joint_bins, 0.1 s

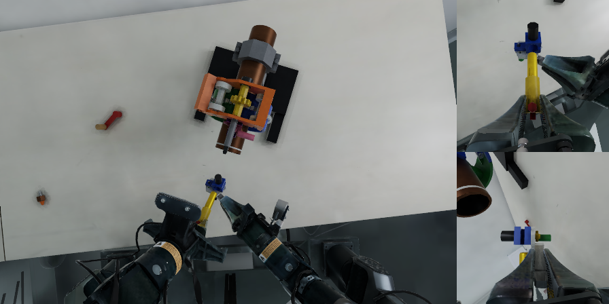R joints 75 90 -21 40 -39 99, 185 -2 134, 63 62 -47, -61 1 -80, 12. L joints -55 78 -58 -6 59 -34, 157 59 195, 12 -27 -96, -30 -93 22, 19. Camera 296 -17 696, 2 1 -100, -5 -100 -1

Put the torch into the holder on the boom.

128 128 128 128 128 128 0 126 131 125 130 129 124 0
